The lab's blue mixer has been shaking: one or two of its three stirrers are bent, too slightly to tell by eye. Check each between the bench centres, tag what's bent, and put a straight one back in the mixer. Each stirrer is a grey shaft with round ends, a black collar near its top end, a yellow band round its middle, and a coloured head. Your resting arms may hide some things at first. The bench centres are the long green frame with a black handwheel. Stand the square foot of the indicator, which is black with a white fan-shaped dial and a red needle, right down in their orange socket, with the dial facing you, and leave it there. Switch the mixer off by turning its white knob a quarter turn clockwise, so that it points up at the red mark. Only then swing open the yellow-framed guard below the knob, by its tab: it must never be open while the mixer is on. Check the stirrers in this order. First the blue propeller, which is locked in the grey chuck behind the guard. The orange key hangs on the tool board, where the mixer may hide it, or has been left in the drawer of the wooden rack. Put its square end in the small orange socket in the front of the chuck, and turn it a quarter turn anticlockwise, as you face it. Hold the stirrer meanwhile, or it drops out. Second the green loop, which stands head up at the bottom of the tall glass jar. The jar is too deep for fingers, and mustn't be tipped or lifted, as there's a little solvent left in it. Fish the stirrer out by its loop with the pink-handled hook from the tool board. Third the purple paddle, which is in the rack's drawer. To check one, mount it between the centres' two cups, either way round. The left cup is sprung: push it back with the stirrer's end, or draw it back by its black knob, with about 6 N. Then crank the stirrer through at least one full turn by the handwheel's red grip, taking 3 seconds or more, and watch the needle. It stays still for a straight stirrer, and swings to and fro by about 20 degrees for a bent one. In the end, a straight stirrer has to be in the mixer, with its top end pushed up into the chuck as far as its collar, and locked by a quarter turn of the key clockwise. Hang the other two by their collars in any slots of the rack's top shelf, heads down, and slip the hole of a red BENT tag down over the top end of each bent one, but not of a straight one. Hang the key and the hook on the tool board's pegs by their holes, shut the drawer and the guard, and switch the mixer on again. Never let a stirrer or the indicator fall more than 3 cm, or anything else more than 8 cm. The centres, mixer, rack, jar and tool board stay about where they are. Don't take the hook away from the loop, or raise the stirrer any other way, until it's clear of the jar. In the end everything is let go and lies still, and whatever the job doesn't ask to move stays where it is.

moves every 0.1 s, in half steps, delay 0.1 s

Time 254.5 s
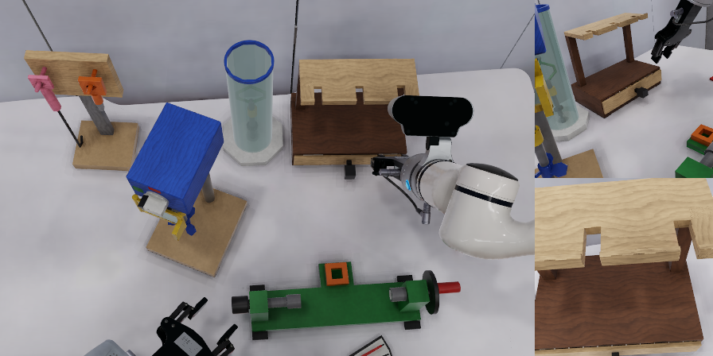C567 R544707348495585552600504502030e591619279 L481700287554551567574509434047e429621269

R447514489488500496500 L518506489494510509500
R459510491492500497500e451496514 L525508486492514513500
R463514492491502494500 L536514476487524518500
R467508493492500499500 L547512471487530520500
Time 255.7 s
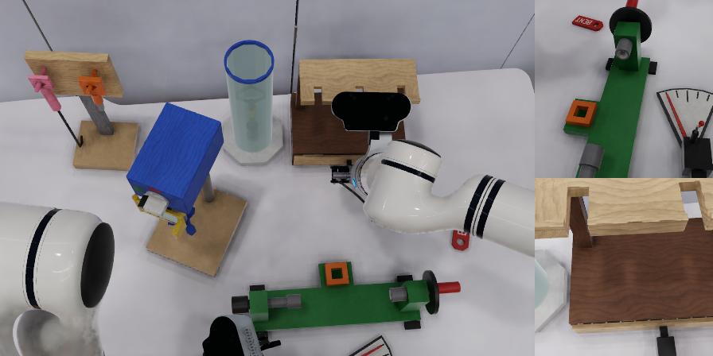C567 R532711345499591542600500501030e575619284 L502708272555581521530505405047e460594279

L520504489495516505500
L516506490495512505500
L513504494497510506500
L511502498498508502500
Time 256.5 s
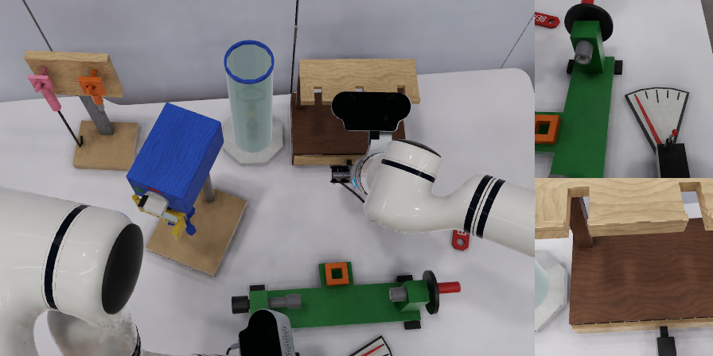C567 R532711345499591542600500501030e575619284 L507710268552585509515501401047e465588277

L502500498
hold
hold
hold
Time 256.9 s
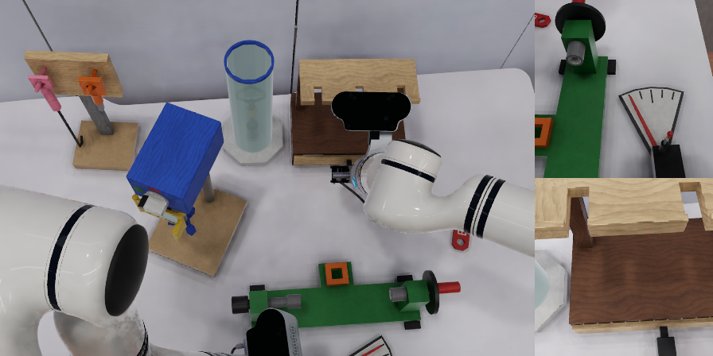C567 R532711345499591542600500501030e574619284 L508710268551586507513500401047e467588277

hold
R499508504 L508510501
R499516508 L514520502
R496534513 L525542498
R495548517 L531560497
R495532507 L519542493
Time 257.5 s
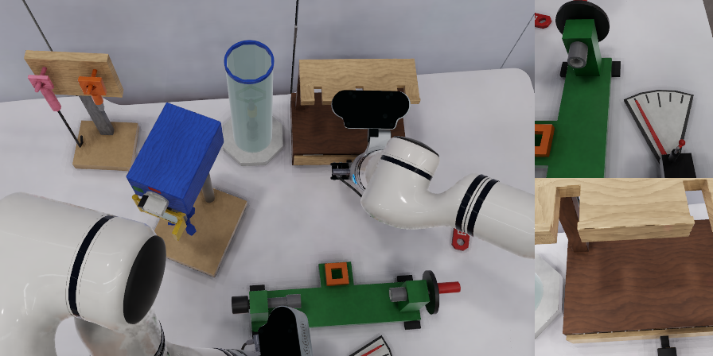C567 R532716348500591542600500501030e572621284 L512715270551586508513501401047e469592277

R493530505 L518540491
R493540515 L529552499
R496536510 L525546494
R490522500 L512530490
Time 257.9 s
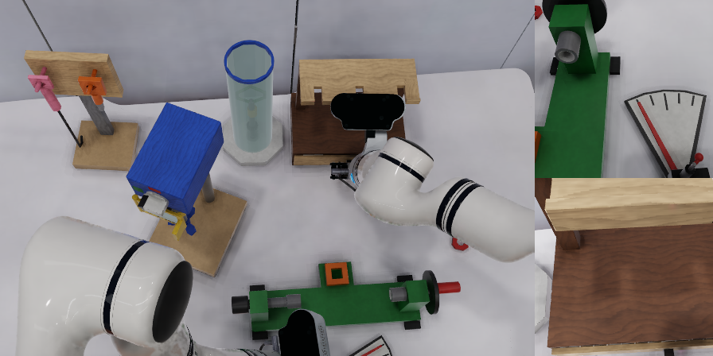C567 R533723351500591542600500501030e566624282 L517724270551586508513501401047e472600275

R492510501500500500479 L505514493498498500460
R494504499500500500479 L501506494498498500460
R496500497500500500487 L501502496500500500467e491506503
R500500498500500500491 L500502498500500500471
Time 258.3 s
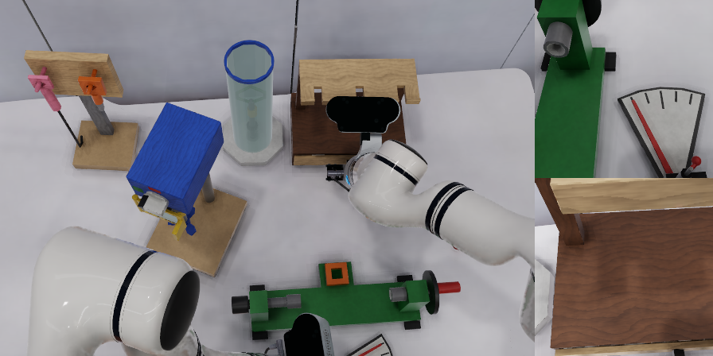C567 R531725351499591542600500501018e563626282 L518727270551586507513501401030e473604275

R500500498500500500491 L496502497498498500471
R500500500500500498491 L496502499498498500471
hold
hold
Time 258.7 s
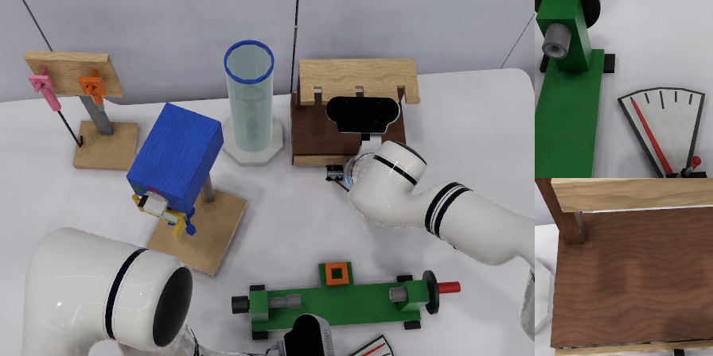C567 R531725351500591542600500501018e564626282 L519727269552585507514500401030e471604275

R502500488 L498492500
R502500476 L496482499
R501500456 L486466500
R501500441 L475458502
